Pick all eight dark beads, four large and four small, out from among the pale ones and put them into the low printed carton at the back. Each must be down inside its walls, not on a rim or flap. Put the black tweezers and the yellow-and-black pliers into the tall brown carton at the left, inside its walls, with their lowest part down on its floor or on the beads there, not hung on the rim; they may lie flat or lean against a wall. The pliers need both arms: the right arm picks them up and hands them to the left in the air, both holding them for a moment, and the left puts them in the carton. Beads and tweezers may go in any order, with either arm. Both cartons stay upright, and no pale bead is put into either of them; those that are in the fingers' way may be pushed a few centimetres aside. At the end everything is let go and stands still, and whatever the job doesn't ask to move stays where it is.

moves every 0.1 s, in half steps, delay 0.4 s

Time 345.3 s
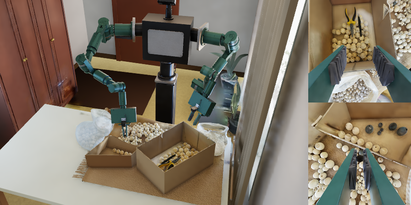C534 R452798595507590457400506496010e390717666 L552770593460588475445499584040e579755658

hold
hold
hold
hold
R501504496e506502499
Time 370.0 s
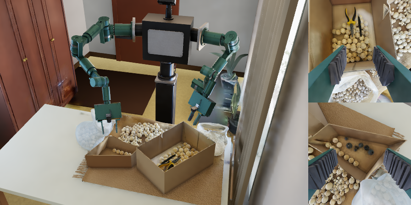C534 R433783584508588454402498480070e380689663 L552770593460588475445499584040e579755658

done
